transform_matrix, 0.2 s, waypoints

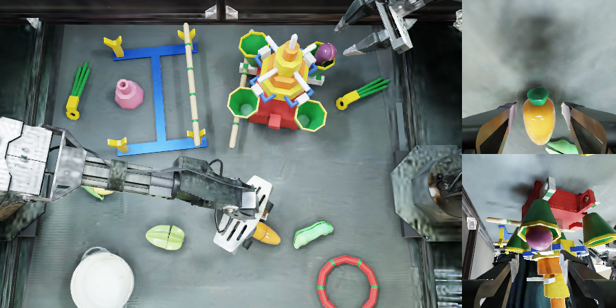R 281 -246 165, -20 76 -62, -97 -23 3, 44. L -75 -75 17, -14 -21 -97, 85 -52 -1, 49. Camera -151 -21 908, 26 0 -97, 0 -100 0
right matrix: 0.119 -0.973 -0.198 0.281 -0.608 -0.229 0.760 -0.246 -0.785 0.030 -0.619 0.165; gripper: 0.044
left matrix: 0.503 0.853 -0.139 -0.075 0.826 -0.522 -0.213 -0.075 -0.254 -0.008 -0.967 0.017; gripper: 0.049

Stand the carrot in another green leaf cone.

right matrix: 0.119 -0.973 -0.197 0.281 -0.608 -0.228 0.760 -0.246 -0.785 0.030 -0.619 0.165
left matrix: 0.503 0.853 -0.139 -0.075 0.826 -0.522 -0.212 -0.075 -0.253 -0.008 -0.967 0.017; gripper: 0.010
